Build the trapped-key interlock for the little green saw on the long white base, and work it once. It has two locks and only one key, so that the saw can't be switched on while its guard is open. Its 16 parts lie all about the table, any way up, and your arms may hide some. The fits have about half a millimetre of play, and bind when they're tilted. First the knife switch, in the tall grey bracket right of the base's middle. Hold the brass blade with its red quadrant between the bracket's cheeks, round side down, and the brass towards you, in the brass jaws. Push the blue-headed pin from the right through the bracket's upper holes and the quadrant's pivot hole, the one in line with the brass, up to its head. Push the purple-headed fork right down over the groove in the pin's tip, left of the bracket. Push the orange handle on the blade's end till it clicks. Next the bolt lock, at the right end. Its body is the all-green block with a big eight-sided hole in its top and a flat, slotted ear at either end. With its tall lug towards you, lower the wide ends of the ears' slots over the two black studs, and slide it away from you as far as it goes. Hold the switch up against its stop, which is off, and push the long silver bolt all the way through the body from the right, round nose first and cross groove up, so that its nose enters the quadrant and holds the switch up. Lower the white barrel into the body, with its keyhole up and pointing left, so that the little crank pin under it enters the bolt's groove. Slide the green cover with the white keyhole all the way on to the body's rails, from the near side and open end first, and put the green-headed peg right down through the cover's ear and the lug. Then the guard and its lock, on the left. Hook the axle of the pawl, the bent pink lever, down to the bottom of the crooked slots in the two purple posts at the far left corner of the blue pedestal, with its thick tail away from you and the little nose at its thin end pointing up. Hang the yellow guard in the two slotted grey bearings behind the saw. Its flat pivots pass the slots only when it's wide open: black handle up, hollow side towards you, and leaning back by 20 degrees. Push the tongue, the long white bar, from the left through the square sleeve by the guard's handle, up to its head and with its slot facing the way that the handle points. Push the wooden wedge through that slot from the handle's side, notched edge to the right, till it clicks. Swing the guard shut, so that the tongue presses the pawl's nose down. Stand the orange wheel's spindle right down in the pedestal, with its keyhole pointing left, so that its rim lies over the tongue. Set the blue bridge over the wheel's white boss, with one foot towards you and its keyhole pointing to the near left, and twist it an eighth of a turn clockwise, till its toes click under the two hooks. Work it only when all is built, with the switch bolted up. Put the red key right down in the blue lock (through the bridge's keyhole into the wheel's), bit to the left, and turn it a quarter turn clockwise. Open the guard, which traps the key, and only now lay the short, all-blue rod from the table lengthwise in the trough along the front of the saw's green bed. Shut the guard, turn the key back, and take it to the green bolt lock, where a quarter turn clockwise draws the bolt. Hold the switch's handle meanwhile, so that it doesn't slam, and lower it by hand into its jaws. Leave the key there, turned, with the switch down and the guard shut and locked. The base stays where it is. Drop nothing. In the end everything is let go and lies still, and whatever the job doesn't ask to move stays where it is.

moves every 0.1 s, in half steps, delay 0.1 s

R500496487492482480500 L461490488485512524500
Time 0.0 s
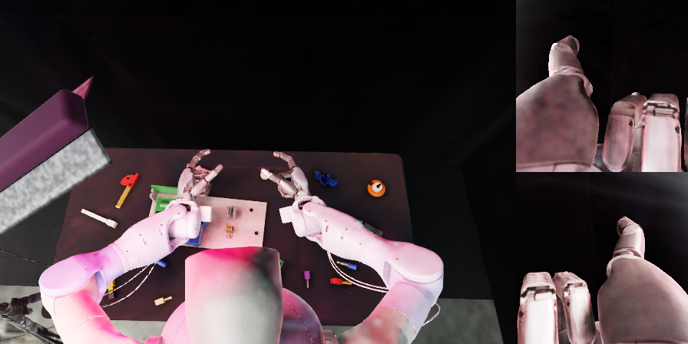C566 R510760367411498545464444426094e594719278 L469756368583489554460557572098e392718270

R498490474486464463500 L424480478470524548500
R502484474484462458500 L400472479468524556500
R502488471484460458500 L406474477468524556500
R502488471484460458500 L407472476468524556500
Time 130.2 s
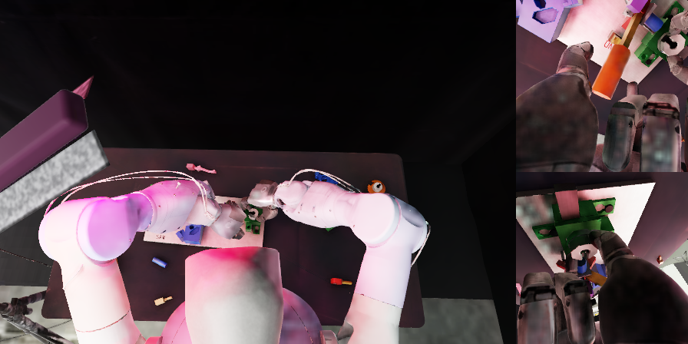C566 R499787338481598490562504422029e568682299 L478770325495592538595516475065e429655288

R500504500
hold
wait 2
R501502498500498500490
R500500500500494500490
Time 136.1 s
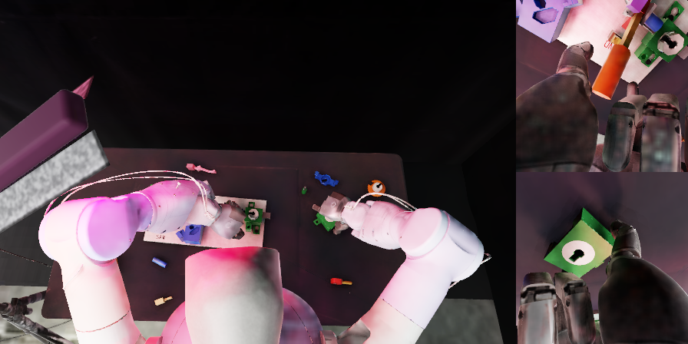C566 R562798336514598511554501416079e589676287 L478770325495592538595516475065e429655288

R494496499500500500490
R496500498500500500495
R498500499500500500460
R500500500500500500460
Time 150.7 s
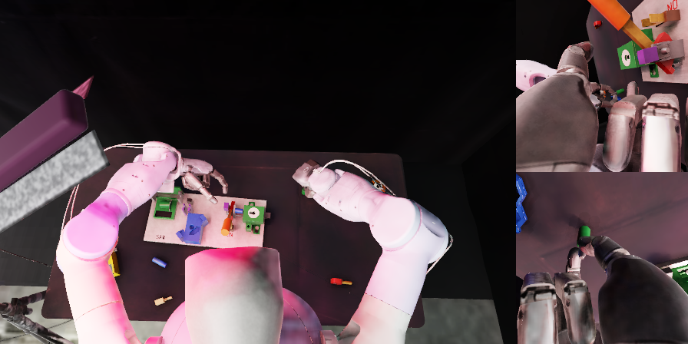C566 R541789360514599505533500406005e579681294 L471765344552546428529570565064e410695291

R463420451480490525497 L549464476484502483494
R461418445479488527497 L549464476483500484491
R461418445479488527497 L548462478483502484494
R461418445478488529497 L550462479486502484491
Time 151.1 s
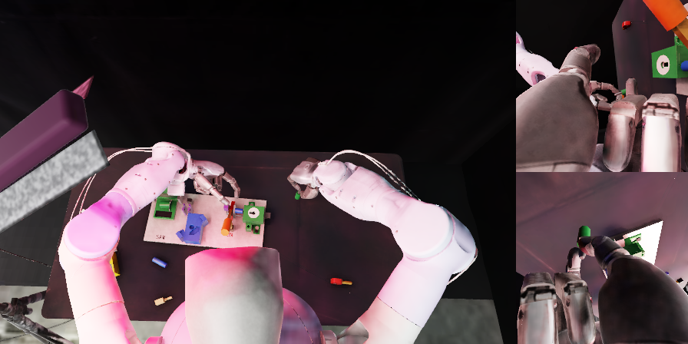C566 R534772350497600491541493409005e586671288 L481757339556530422538574556050e411695292

R462420444476488528497 L551464477486500484494
R462420444476490528497 L549464476483500484492
R461418445479490527497 L549464476483502484495
R461418445479488527497 L549464476484502483500
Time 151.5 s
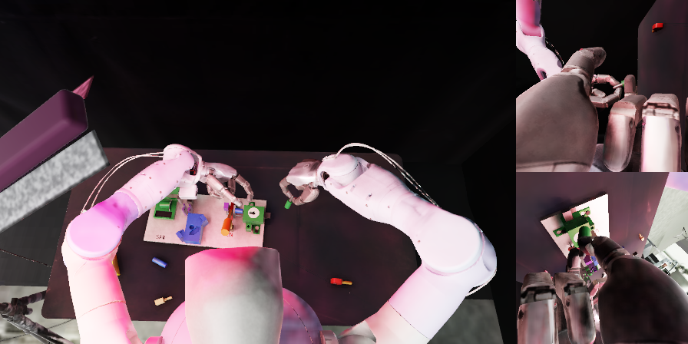C566 R525754337478594473551488415005e592667281 L492749334558513420548575547037e413695293

R459418445478488529497 L549462476484502483500e519490508
R459420445476488528497 L549462476483502484500e520488509
R461420445476488528497e525518482 L551462477485502485500
R477454470487494516497e522520489 L527480487491500491500
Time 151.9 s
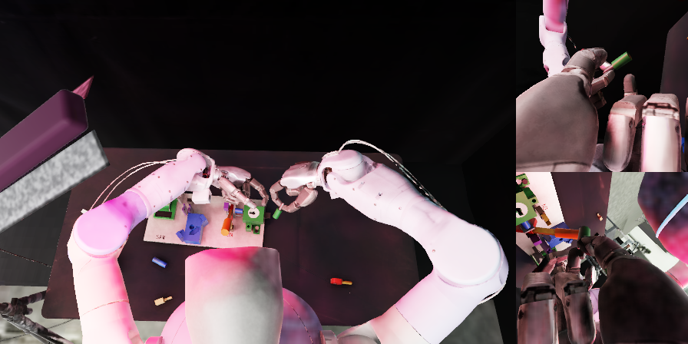C566 R516736325463581455562485423005e595665277 L502741328557496418557573537035e416694294

R497490494 L508496497
hold
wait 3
L509496487501502503500
L519494472500504504500
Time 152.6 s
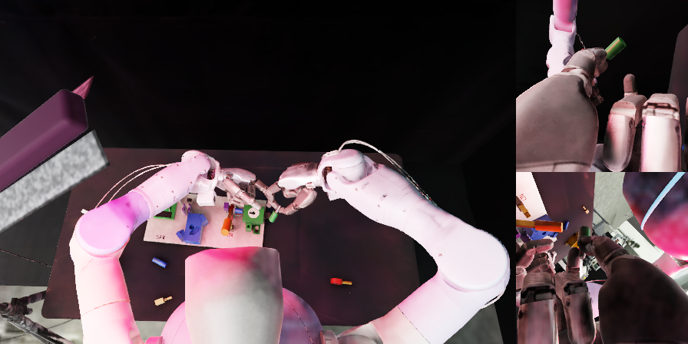C566 R515733323460578452563486424005e598668276 L505740327557493418559573535035e416694294

L520494470
L518496474
L515498476
L515498476
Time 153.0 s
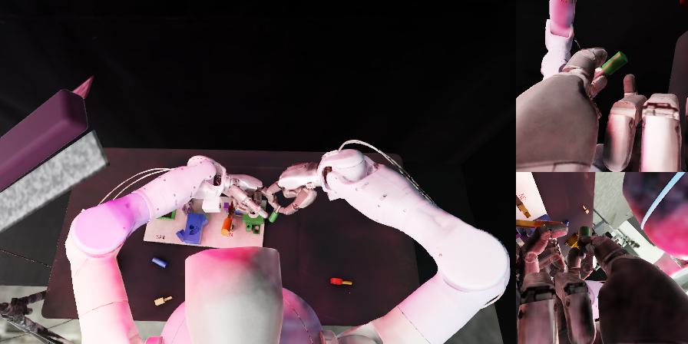C566 R515733323460578452563486424005e598668276 L509739321556494417559574534035e416692294

L511498488500500500488
L505498498500502500488
L504498502500500500490
L503498499499500502495
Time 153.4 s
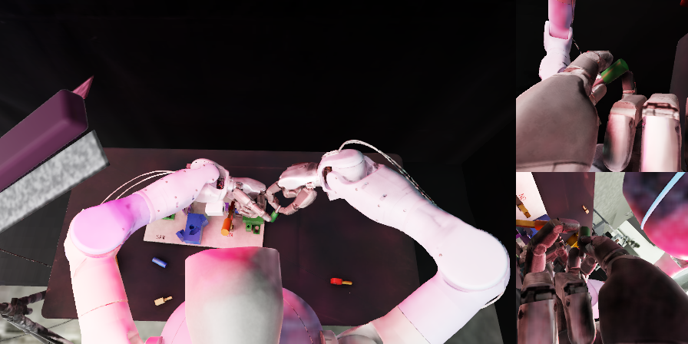C566 R515733323460578452563485424005e598668276 L511738319556494417559574534021e415691294

L503500499499500502482
L500500500500500500484
L500500500500500500490
L500500500500500500490
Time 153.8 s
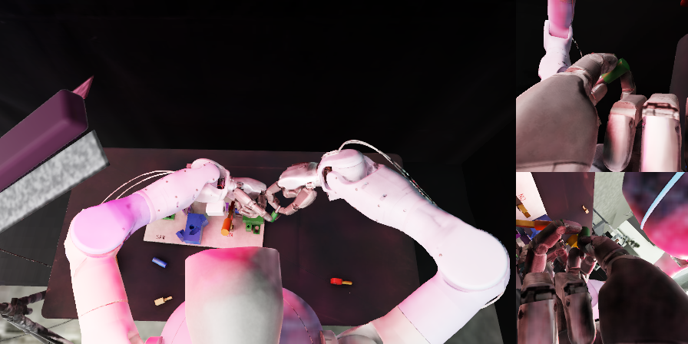C566 R515733323460578452563485424005e598668276 L511738319556494417558574534012e416691294

L500500500500500500490
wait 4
R500500500500500500514
R500500500500500500508
hold
hold
hold
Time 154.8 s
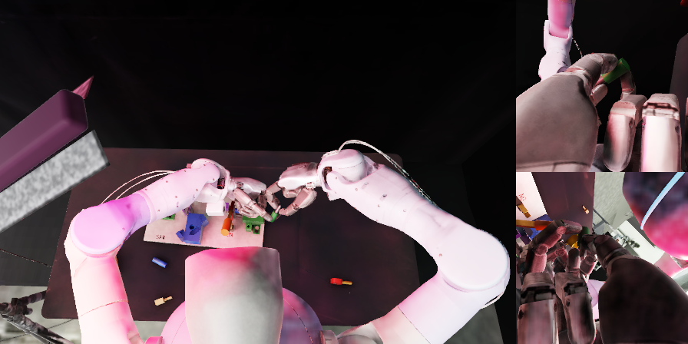C566 R515733323460578452563485424011e598668276 L511738319556494417558574534012e416691294

hold
R502500501500500500512
R504500502500500500512
R504500502500500500507
R504500502e513520498
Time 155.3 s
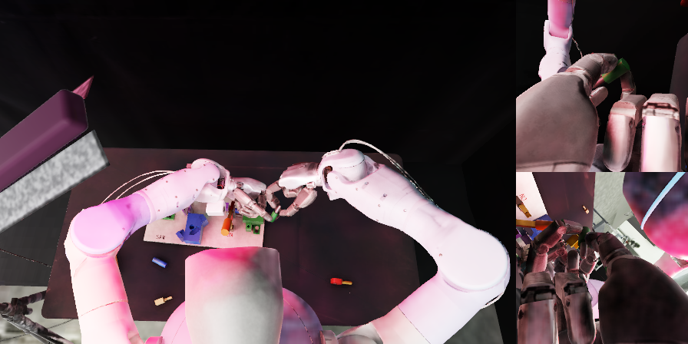C566 R515733323460578452563486424020e598668276 L511738319556494417558574534012e416691294

R511486510e514520496
R517470518
R518464521
R517462523
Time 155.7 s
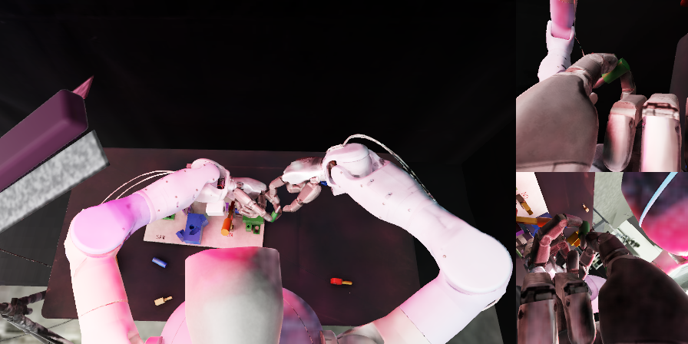C566 R518729326460578452563486424020e600670275 L511738319556494417558574534012e416691294

R510478512e504510500
R503494504e507514499
hold
hold
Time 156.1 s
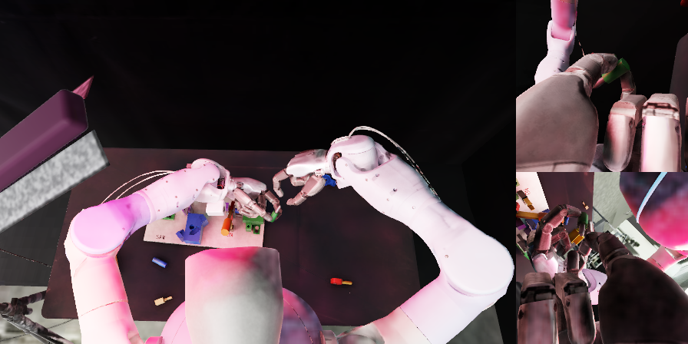C566 R519725328460578452563486424020e600671275 L511738319556494417558574534012e416691294

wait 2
R533512520492514494505
R564526541484530487505
R576530549481536485507 L533494477484492514490
R575528551480536483506 L567486454466482530490
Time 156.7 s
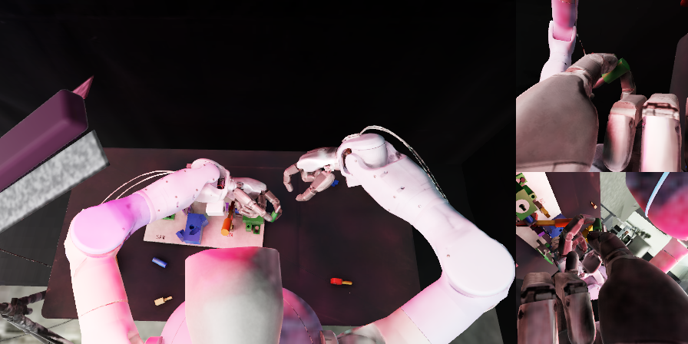C566 R528728334458577452551476417025e601672274 L513738318557492418556576532012e416691294

R558530558481536476512e494516515 L555498448450480521490
R542530565483534473510e478510529 L529512450437476508490
R500526559487524473513 L514520460434474501490
R463524553492514473510 L509520466434476497490
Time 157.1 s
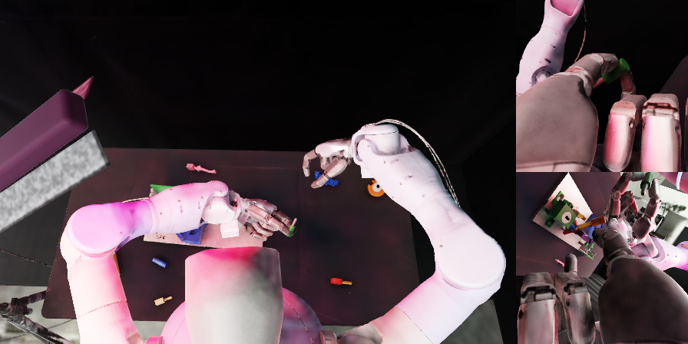C566 R539735347459578452522458412039e597673278 L523738307571470436544590506012e415689294

R433524537496504478512 L503522477434474492490
R417524524500498482508 L499522484435472491490
R409524513501494485509 L496526491437472491490
R408524503500492487506 L492530498437472491490
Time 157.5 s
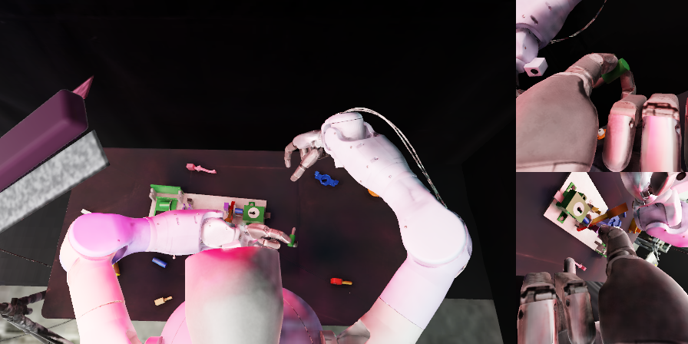C566 R525740354471582452513453413053e584671289 L523742303577442474551581472012e411699291

R409528493499492488508 L486536504435470491490e474562473
R411532485500492491506 L483540507438468490490e474562468
R415536478498492490507 L478546511438466490490
R418538470497492489505 L474550516438464490490
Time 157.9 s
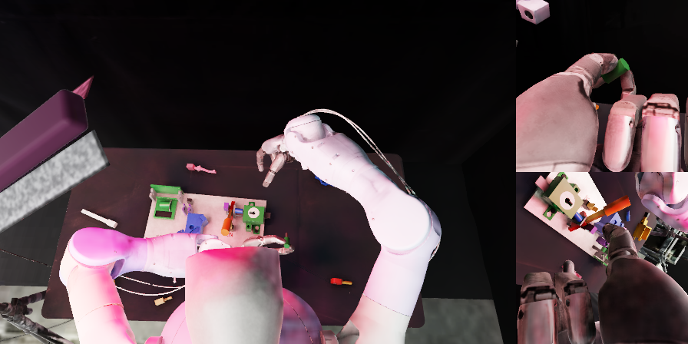C566 R506746352481584450514452414061e571672295 L521749304573435522566558452012e406710286

R427546463497492489505 L467558519439464491490
R433552460496494486500 L462564521441462492490
R450560453495494484500 L456568524442460490490
R461564450493496483500 L449570528443458488490
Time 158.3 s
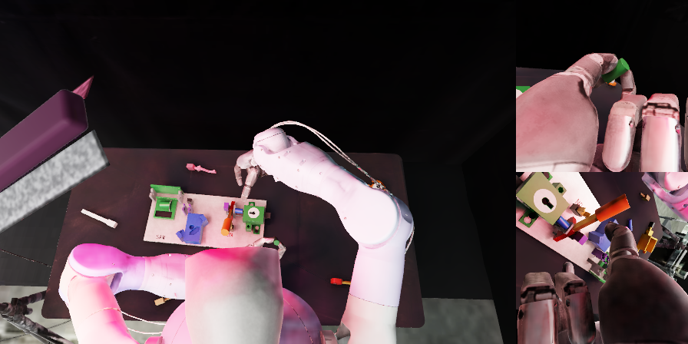C566 R491757344492584447513448416066e560675299 L513762309555451567583530453012e402720279

R486572450491498479500 L442566542448456486490
R506576451491500475500 L436562552453456486490
R508544472495500484500 L436540570465458484490e487530464
R502510492 L438518583478460482490e494526469
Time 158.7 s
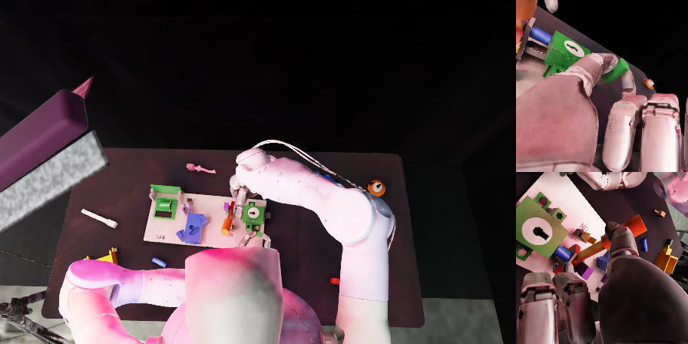C566 R489771334505581442506441419066e552679301 L501775319524477594597506477012e400728272

L466508548488478489490
L493502510496494498490
hold
hold
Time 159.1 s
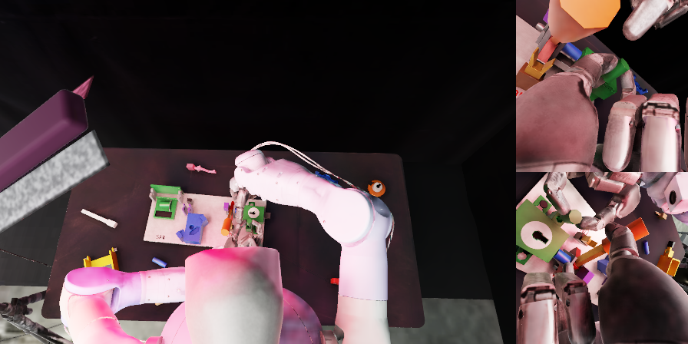C566 R489771334506581441506441419066e552680301 L494776328509484598600499490012e399730268

hold
L497508501
L496514500498500504490
L496516500496500507490
L496516503494500506490
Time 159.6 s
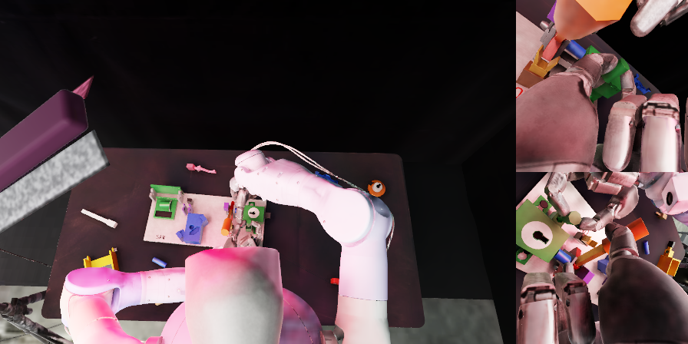C566 R489771334506581441506441419066e552680301 L494778328510485598600500490012e399731268

L496510503
hold
hold
hold
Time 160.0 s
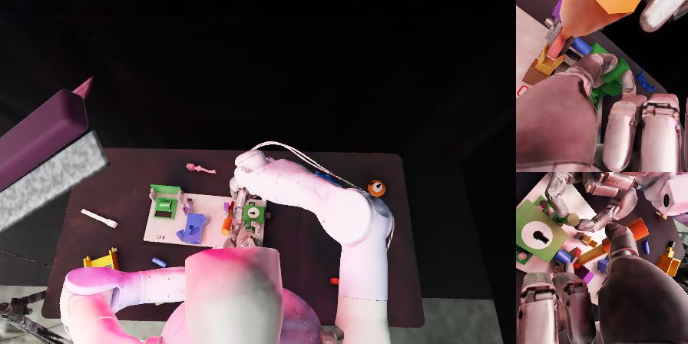C566 R489771334506581441505441419066e552680301 L493780328510487599600502490012e399730268

hold
L500504500
L500506500
L501506498
L500506500
L500508500
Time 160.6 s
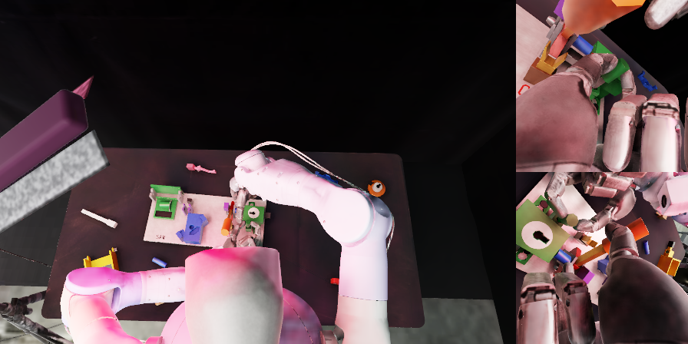C566 R489771334506581441505441419066e552680301 L493781328510487599600502490012e399731268

L500508500
L501506498
L501506498
L500508500
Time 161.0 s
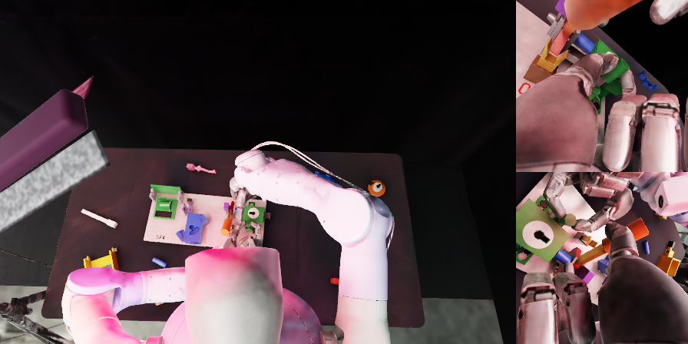C566 R489771334506581441505441419066e552680301 L493782328510487599600502490012e400731268

L500508500
L498506499
L498506499
L500508500
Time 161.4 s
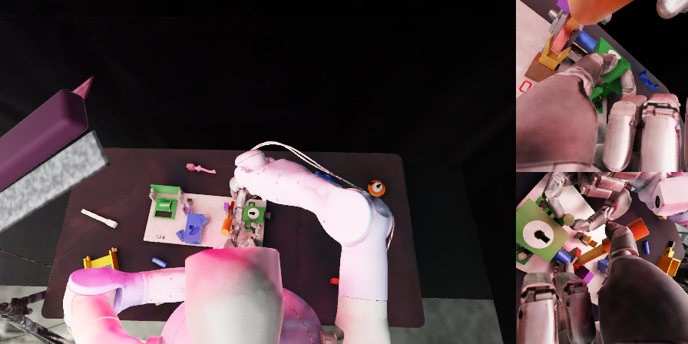C566 R489771334506581441505441419066e552680301 L493783328510487599600502490012e400732268

L500510500
L499510497
L499510497
L498510499
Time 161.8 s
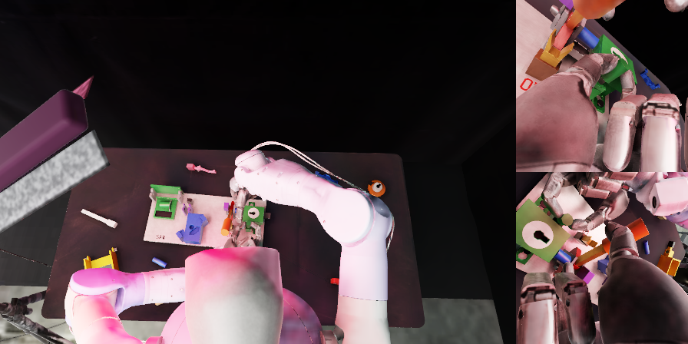C566 R489771334506581441505441419066e552680301 L494784328510487599600502490012e401732268

L498510499
L498510499
L498510499
L498506499
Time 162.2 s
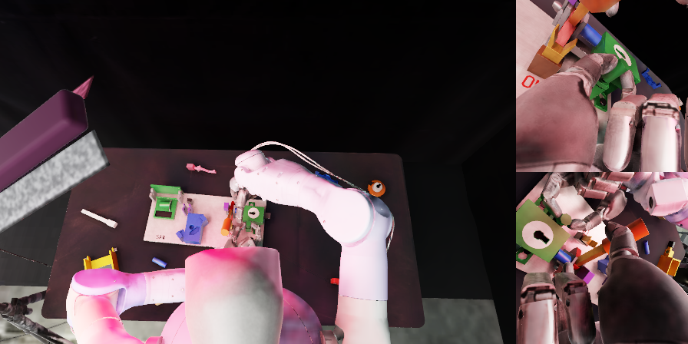C566 R489771334506581441505441419066e552680301 L493786328510486599599502490012e401733268

L498504499
L498504499
L498504499
hold
hold
hold
L500500500
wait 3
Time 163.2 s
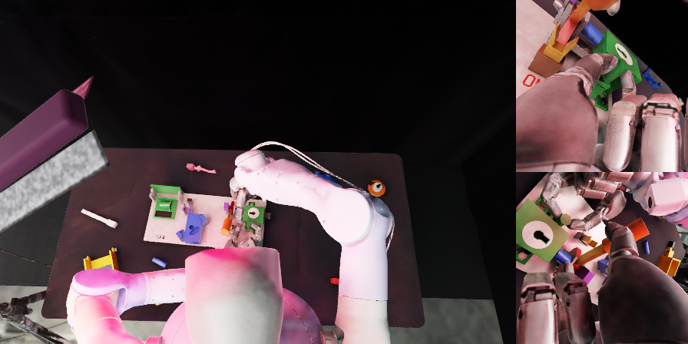C566 R489771334506581441505441419066e552680301 L493786328510487599600502490012e402733268

hold
L500500500500500500514
L500500500500500500507
hold
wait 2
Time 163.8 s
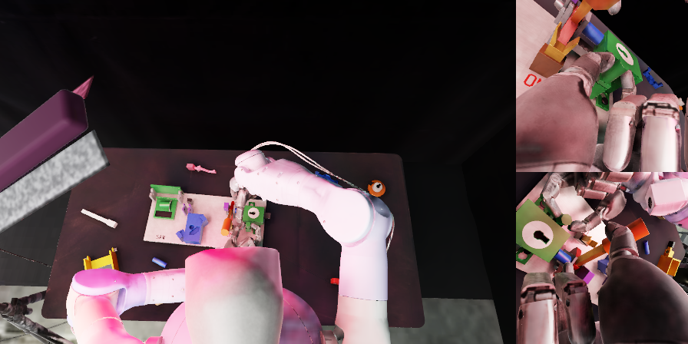C566 R489771334506581441505441419066e552680301 L493786328510487599600502490017e401733268

hold
L501498498501500498513
L499496497500500500513
L498496499500500500507
L498498499
hold
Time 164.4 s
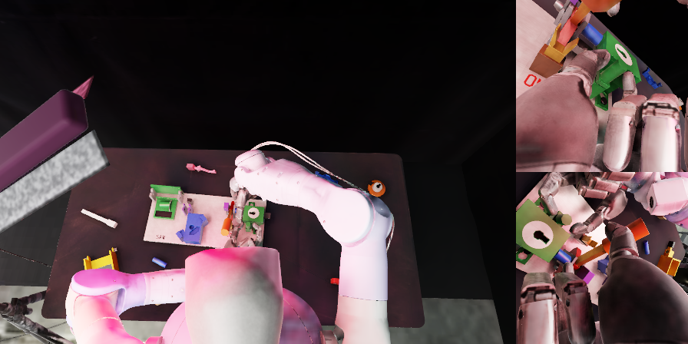C566 R489771334506581441505441419066e552679301 L493786328510487599600502490028e401733268

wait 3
R506496501501500503500 L497486485
R512492502 L494476472
R514490503 L489472456518512509500
R514490503502500501500 L487470443533524520500
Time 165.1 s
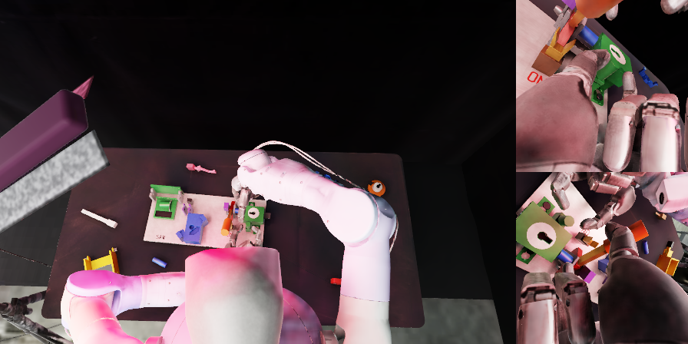C566 R490770334505581442506442419066e554679301 L493782323512484598599503488028e398731267

R517488502 L484470437542530522500
R516488504501502503500 L483468434550536524500
R514490503 L483462434555536524500
R514490503501500503500 L483456439557534521500
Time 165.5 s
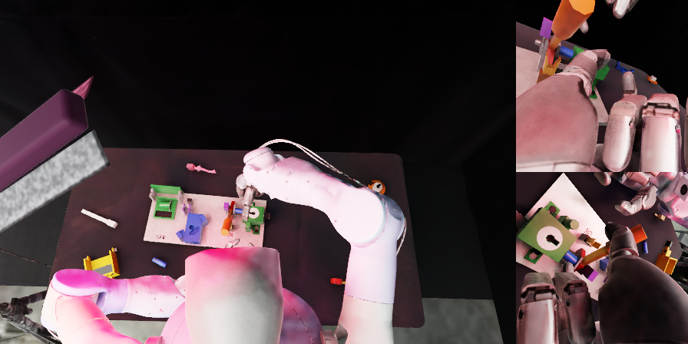C566 R494768335504582442506442419066e557677300 L490775309540457581591527470028e392724266

R515490501 L484452444559534517500
R517490502 L486448450561532517500e470466484
R514486503501500503500 L487446459562528515500e471468482
R510484503503500504500 L486448466563526513500
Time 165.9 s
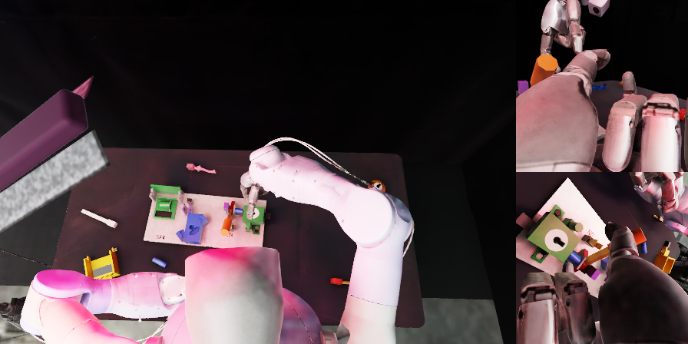C566 R497766335503582443507443418066e560675299 L487764296563435542578554467028e386716265

R508484502 L488448476564526511500
R508484502503500504500 L491450484564524511500
R510484503 L490456493566522512500
R509484505503500504500 L491460500566520512500
